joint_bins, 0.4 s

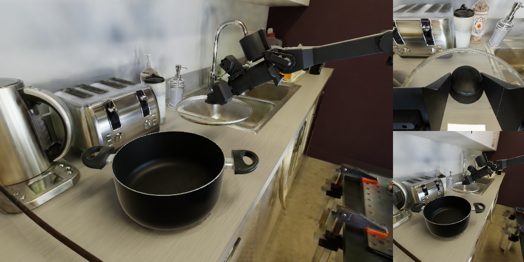R joints 3 120 104 -15 0 1, 609 26 163, 85 3 -53, 4 -100 -1, 42. Camera 281 609 376, 50 -74 -45, -83 -56 1

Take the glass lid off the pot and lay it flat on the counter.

128 141 83 186 129 127 0
